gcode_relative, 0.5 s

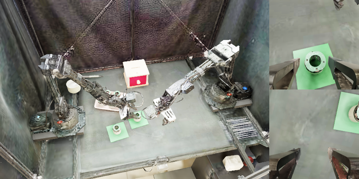R -133 -40 96, -5 17 -98, 95 30 1, 52. L -41 77 66, -7 -73 -68, -99 11 -1, 52. Camera -703 218 1040, 65 -13 -75, -20 -98 0

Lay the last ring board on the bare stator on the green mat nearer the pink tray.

T1 G91 G1 X0.0 Y0.0 Z0.0 A0.0 B0.0 C0.0 S53.0
T2 G91 G1 X4.4 Y42.6 Z34.8 A0.0 B0.0 C0.0 S53.0
